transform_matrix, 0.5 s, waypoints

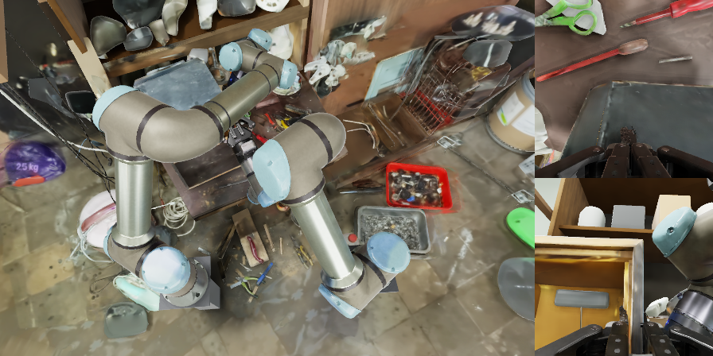R 455 124 299, 86 39 34, 39 -92 7, 11. L 579 147 150, -20 47 -86, -92 -40 0, 1. Camera -195 26 1057, 47 -2 -88, -7 -100 -2
right matrix: -0.339 0.387 0.857 0.455 -0.067 -0.919 0.388 0.124 0.938 0.074 0.338 0.299; gripper: 0.011
left matrix: 0.340 -0.919 -0.202 0.579 -0.788 -0.395 0.473 0.147 -0.514 -0.002 -0.858 0.150; gripper: 0.001

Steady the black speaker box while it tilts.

right matrix: -0.327 0.396 0.858 0.453 -0.089 -0.917 0.389 0.123 0.941 0.051 0.335 0.295; gripper: 0.000
left matrix: 0.338 -0.919 -0.203 0.579 -0.785 -0.395 0.478 0.149 -0.520 -0.003 -0.854 0.147; gripper: 0.000
